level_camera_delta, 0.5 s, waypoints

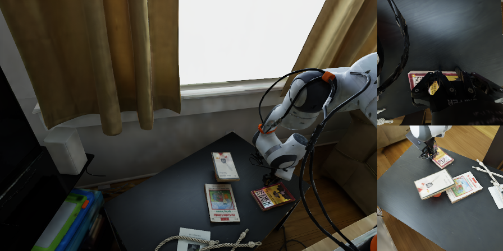R 474 857 641, -3 99 10, 94 -1 33, 48. Camera 872, 4 62 79, 100 -6 0

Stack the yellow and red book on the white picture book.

R527490452491543500501
